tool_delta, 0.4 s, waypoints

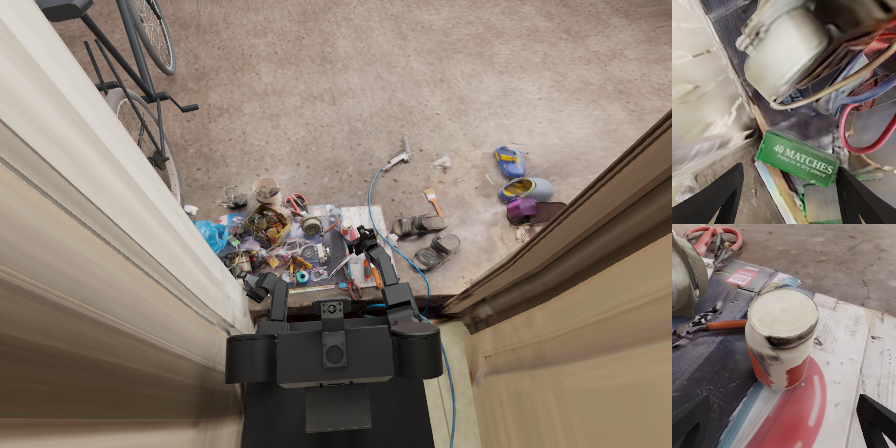R 88 1386 720, -48 44 76, 84 0 54, 90. L -329 1417 474, -45 88 12, 42 9 90, 61. Camera 1438, 0 87 49, 100 0 0

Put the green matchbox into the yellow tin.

R500500500500500500501 L505505504500494501501
